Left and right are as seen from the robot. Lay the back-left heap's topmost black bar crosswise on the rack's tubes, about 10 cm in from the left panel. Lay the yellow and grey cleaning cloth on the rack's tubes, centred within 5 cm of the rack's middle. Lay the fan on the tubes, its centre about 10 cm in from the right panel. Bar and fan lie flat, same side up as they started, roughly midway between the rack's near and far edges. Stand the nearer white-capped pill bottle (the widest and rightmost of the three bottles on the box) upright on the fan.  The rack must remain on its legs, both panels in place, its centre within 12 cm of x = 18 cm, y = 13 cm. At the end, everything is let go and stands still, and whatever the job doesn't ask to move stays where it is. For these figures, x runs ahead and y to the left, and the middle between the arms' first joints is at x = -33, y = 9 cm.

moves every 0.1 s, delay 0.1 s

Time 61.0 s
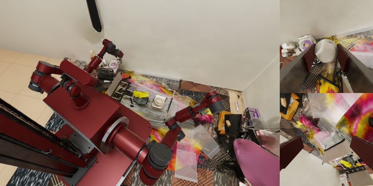C555 R596732370506599516412513455093e549722343 L458753530529589535582496442041e393725452

L633498408500540498490e542480491
L623497394500540498490e542479488
L607498386500538498490e541477486
L589498384501535499490e539476485
L572499387502533500490e537476483
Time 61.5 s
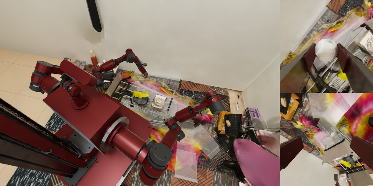C555 R596732370506599516412513455093e549722343 L519753475547588506523494403041e413715446

L555499395502529500490e534476482
L541501407502525500490e529478483
L529502423503521500490e524480484
L520502439502516501490e519483486
L512502457502511501490e514487489
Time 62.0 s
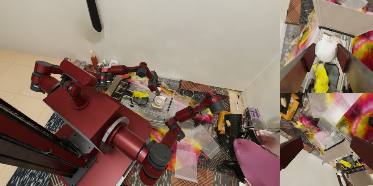C555 R596732370506599516412513455093e549722343 L538754433546588490482498402041e427705439

L507500476501506500490e507493494
L502500491e502498498
hold
hold
hold
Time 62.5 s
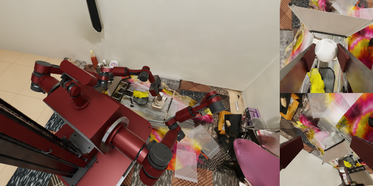C555 R596732370506599516412513455093e549722343 L541754423544589487474499403040e430703435

hold
L501512500e499505498
L501535500e497513493
L499541499e496516492
L498522499e497509496
L500505500
hold
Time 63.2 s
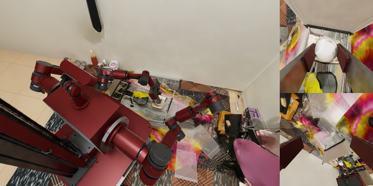C555 R596732370506599516412513455093e549722343 L541766423544589487474499403040e429706434

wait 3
L500501500
L500502500
L500503500
L500504500e501512485
L500503500e501514482
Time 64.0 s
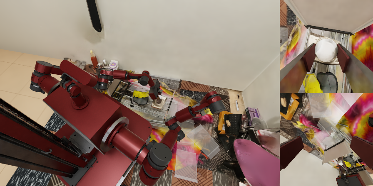C555 R596732370506599516412513455093e549722343 L541767424545589488474500404040e429707433

L499502497500500500530
L500501499500500500530
L500501500500500500511
hold
hold
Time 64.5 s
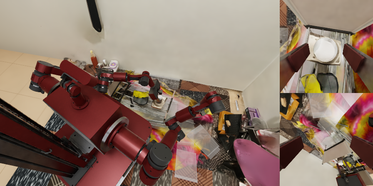C555 R596732370506599516412513455093e549722343 L541767423545589488474500403070e430708431

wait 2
L500481503e501492508
L497440505499499500500e502475524
L491413504e501461535
L489430502501501500500e500467529
L494470502e500484512
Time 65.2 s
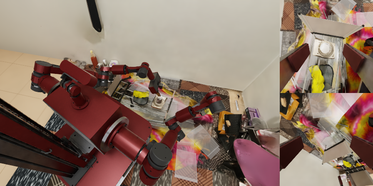C555 R596732370506599516412513455093e549722343 L539739424545588487474499404070e430700438

L498494501
hold
hold
hold
hold
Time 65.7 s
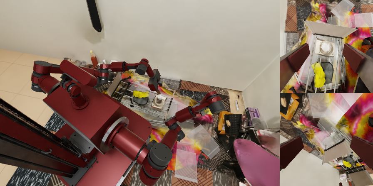C555 R596732370506599516412513455093e549722343 L538738424545588487474499404070e430697440

hold
hold
hold
hold
hold
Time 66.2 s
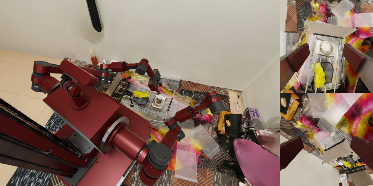C555 R596732370506599516412513455093e549722343 L538738424545588487474499404070e430697440

hold
hold
hold
hold
hold
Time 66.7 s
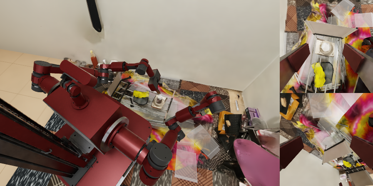C555 R596732370506599516412513455093e549722343 L538738424545588487474499404070e430697440

done
